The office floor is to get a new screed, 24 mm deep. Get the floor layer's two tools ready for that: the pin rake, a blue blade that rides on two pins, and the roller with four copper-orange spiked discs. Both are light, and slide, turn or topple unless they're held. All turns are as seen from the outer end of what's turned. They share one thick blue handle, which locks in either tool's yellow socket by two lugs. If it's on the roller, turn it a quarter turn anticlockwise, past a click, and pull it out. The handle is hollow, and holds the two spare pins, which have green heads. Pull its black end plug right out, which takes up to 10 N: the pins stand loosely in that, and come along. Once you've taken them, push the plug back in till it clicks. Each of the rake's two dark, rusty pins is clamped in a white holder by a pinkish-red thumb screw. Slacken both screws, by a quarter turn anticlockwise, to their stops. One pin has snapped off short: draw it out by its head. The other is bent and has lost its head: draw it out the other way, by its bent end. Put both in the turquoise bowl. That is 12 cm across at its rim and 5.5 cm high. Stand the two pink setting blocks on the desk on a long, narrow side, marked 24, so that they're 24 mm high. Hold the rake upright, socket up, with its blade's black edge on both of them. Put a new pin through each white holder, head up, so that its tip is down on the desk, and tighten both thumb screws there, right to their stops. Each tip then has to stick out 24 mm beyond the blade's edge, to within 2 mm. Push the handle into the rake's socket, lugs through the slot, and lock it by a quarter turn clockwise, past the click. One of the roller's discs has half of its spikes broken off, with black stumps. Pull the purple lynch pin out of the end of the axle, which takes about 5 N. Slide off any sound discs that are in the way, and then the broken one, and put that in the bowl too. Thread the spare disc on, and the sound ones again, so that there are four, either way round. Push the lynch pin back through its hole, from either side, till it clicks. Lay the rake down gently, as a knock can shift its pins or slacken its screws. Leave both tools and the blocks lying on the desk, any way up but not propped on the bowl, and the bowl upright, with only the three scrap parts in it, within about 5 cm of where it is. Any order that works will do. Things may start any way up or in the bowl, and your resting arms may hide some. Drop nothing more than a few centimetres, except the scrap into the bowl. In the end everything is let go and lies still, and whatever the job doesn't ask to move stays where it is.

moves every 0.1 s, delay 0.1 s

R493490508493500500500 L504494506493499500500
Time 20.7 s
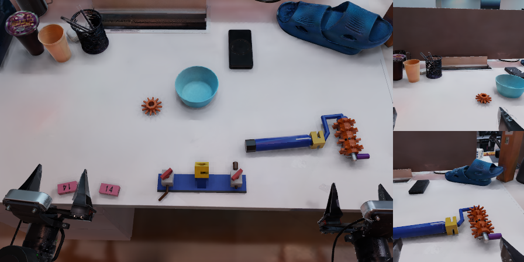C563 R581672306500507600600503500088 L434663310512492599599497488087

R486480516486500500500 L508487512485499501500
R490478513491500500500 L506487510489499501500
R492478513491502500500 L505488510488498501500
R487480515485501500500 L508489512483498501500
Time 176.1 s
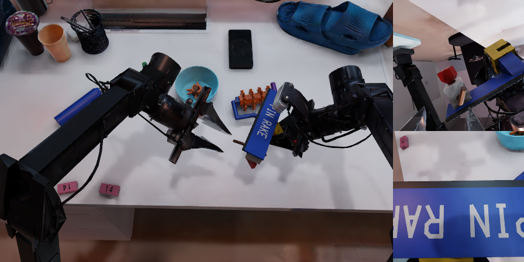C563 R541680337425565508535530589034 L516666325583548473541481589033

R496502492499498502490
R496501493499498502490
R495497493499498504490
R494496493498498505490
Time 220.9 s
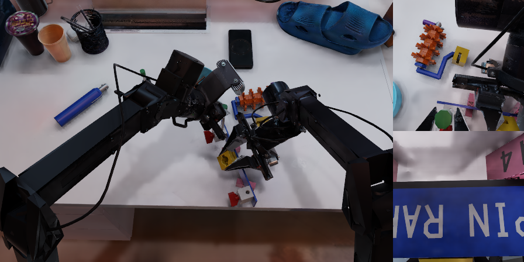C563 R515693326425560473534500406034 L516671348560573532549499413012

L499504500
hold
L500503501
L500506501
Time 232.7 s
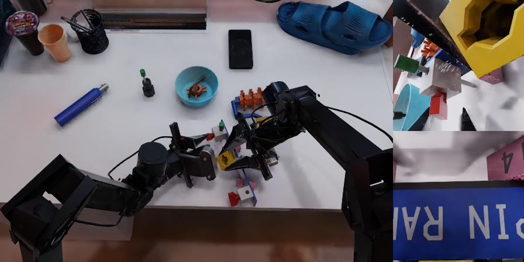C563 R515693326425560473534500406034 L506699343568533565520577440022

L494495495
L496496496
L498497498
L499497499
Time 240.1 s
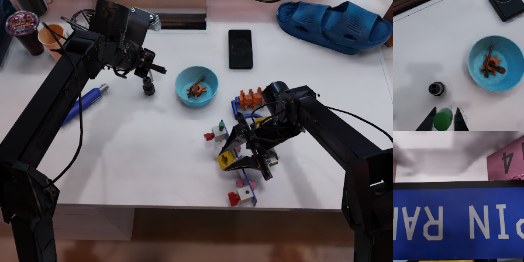C563 R515693326425561473534500406034 L471667378528581552589499454012

L526489470501507499490
L526489471501507499490
L525491472501507499490
L525493471501507499490
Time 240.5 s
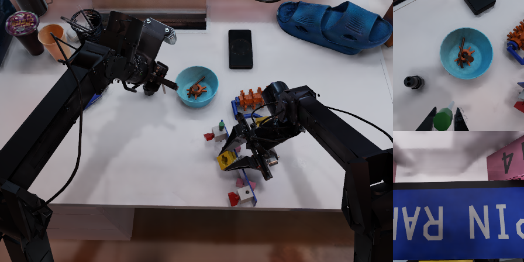C563 R515693326425561473534500406034 L482664366534581549583499445012

L525493470501506500490
L525494470501506500490
L525495471501506500490
L524497471501506499490
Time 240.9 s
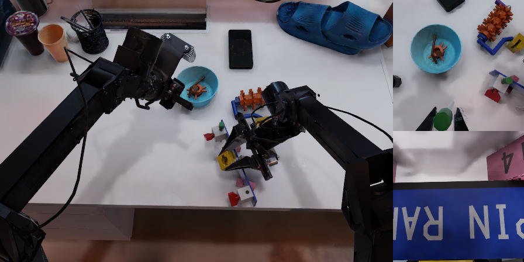C563 R515693326425561473534500406034 L491662355538580546578499438012

L524497472501506499490
L524497472501506499490
L524497472501506500490
L524498471501506500490
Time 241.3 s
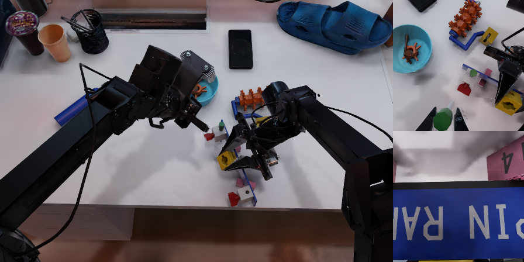C563 R515693326425561473534500406034 L500662344542580543572498431012

L524499471501506500490
L523500471501506499490
L523500472501505499490
L524501472501505500490
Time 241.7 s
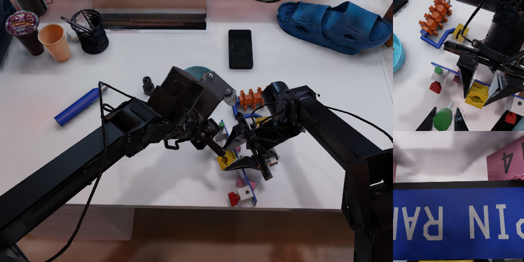C563 R515693326425561473534500406034 L510663333546580539566498425012

L524503472501506500490
L523504472501506500490
L522504474501505499490
L520503476501504499490
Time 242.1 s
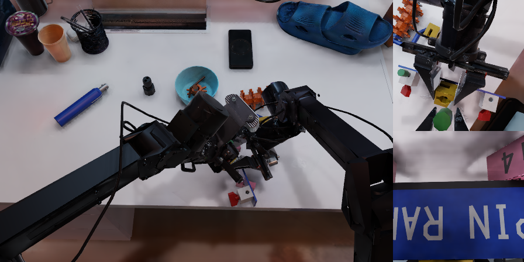C563 R515693326425561473534500406034 L520665320550580534558499419012

L517503481501503499490
L513502485501503499490
L509501490
L506504492501501500490
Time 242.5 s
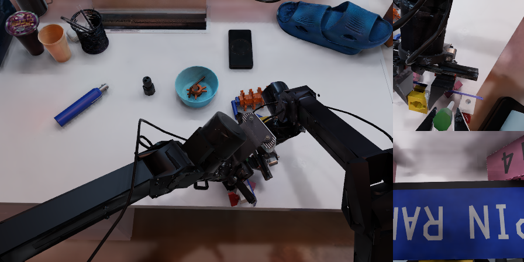C563 R515693326425561473534500406034 L526666313552579532554498416012

L505505494
L504505495501501500490
L504504496
L504505497
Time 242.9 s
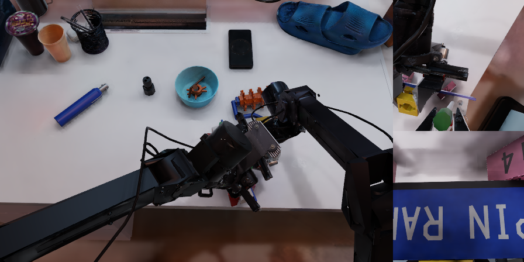C563 R515693326425561473534500406034 L528668311553579532553499415012

L504505496500501500490
L504505496
L502505498
L501503499
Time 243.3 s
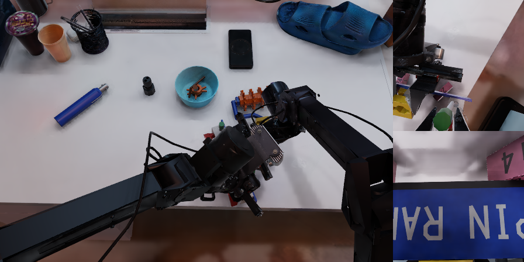C563 R515693326425561473534500406034 L529670310553579531552499415012

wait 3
L500504499500500501490
L500506499499500502490
L500508498498500503490
L500508498498500503490
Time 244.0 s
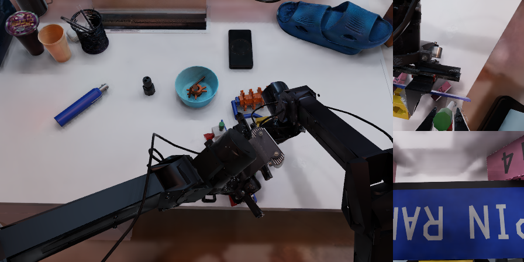C563 R515693326425561473534500406034 L529672309552580530552499415012

L500503498
hold
L500502499
L500506500
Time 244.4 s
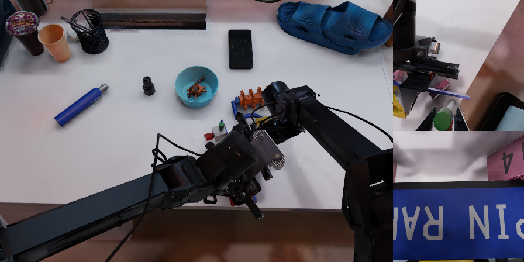C563 R515693326425561473534500406034 L529673309551581530552499415012

L500512500
L500517500
L501523500
L501524501
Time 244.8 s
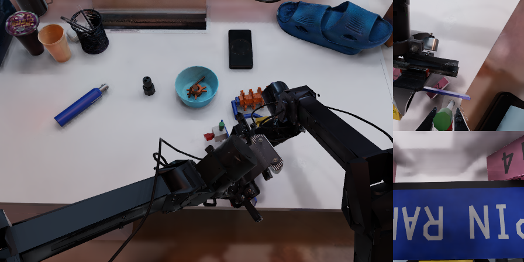C563 R515693326425561473534500406034 L529679309551581529552499415012

L501520501
L501516500
L501513500
L501512501
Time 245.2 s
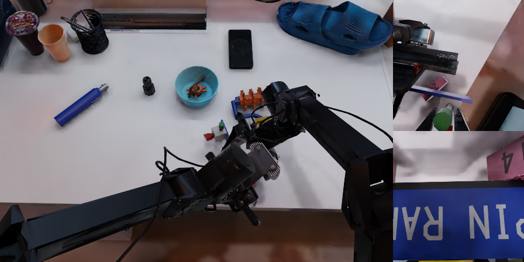C563 R515693326425561473534500406034 L529685309550581530552499415012

L501510501
L501508500
L500505500
L500506500
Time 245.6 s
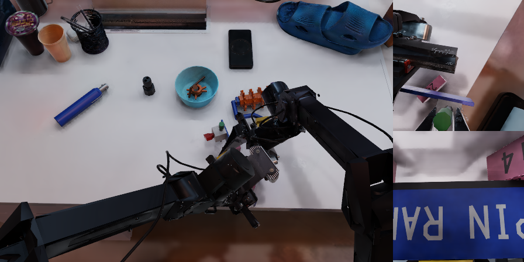C563 R515693326425561473534500406034 L529689309551581530552499415012

L500507500
L500507500
L500504501
hold
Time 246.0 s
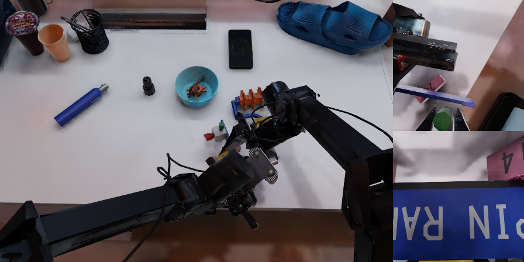C563 R515693326425561473534500406034 L529691309551581530552499415012

hold
hold
L500501500500500500514
L500500500500500500514
L500500500500500500512
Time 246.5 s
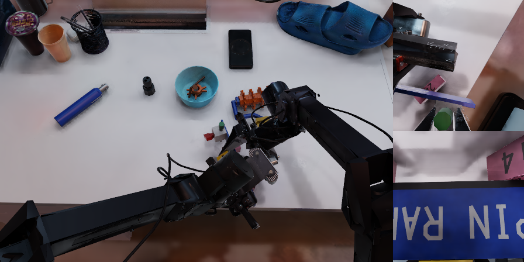C563 R515693326425561473534500406034 L529691309551581530552499415022

hold
hold
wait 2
L493487497498500498500
L486474494495500495500
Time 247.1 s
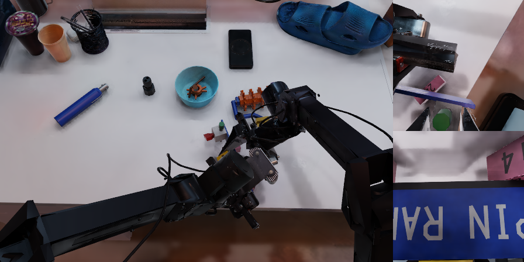C563 R515693326425561473534500406034 L529691308551581529552498414025

L485472493491501489500
L486479496489501484500
L488491496486502483500
L491492497486502481500
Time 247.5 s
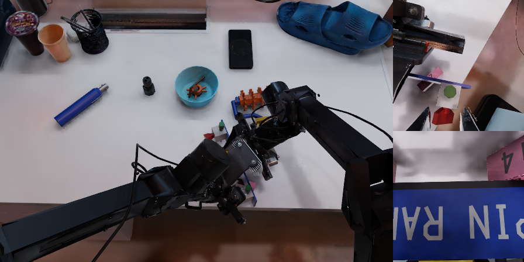C563 R515693326425561473534500406034 L522684307563575519550479416025

L492494497487502480500
L492496496487502480500
L492500496488503480500
L492503497488503480500
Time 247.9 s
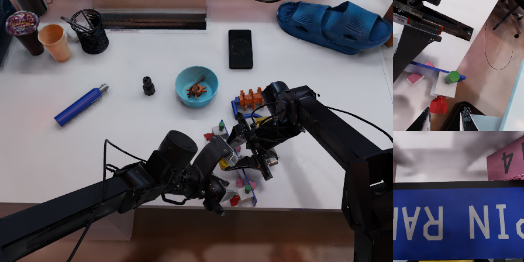C563 R515693326425561473534500406034 L518685306579561506543453422025

L493508497489503481500
L495512497490502484500
L496512497492502487500
L499504498496502491500
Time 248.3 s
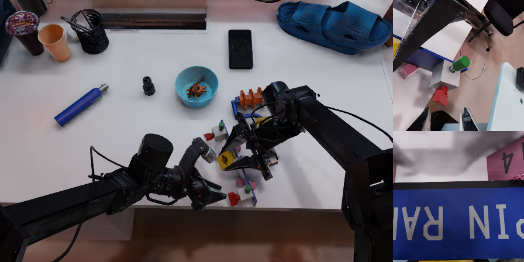C563 R515693326425561473534500406034 L515690306588548499533437430025

L502503499498502493500
L503505499498502494500
L503507497497501495500
L503505497497501495500
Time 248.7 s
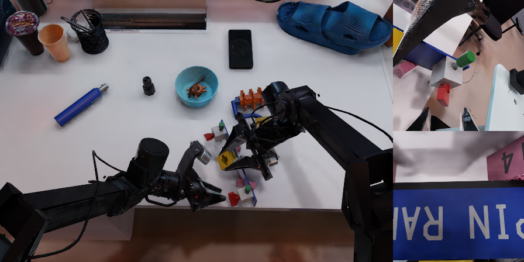C563 R515693326425561473534500406034 L515693306591541497528432432025

L503504499498501495500
L502504498498502495500
L502504498498502496500
L502502498499502497500
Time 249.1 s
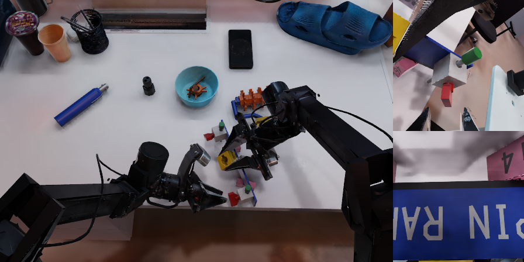C563 R515693326425561473534500406034 L515695306593537495525429434025

L502500498
L501499498
L500499498
L500499497
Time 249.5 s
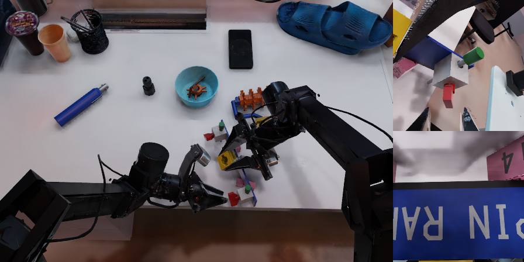C563 R515693326425561473534500406034 L516696306593536495524428434025

L500499497
L501499498
hold
hold
